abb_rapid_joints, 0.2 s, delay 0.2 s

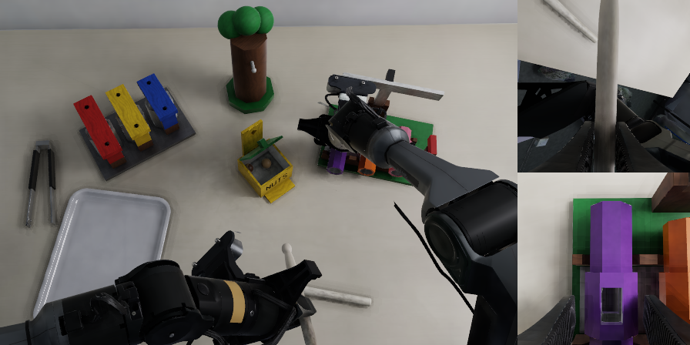R joints 27 120 -78 -25 36 57, 439 -158 53, 40 -9 -91, -24 -97 0, 47. L joints -70 76 -56 -17 36 -88, 89 -50 229, 8 -65 -76, 45 -66 60, 14. Camera -2 1 856, 41 0 -91, 0 -100 0
T_ROB_R: MoveAbsJ [27.3,120.4,-77.8,-25.0,36.5,57.0], vmax, fine, tool0;
T_ROB_R: g_MoveTo 47.0;
T_ROB_L: MoveAbsJ [-70.1,75.9,-56.1,-17.3,35.9,-88.4], vmax, fine, tool0;
T_ROB_L: g_MoveTo 13.6;

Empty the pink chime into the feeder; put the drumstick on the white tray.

T_ROB_R: MoveAbsJ [23.7,110.7,-70.7,-22.0,38.0,50.7], vmax, fine, tool0;
T_ROB_R: g_MoveTo 45.9;
T_ROB_L: g_MoveTo 0.0;
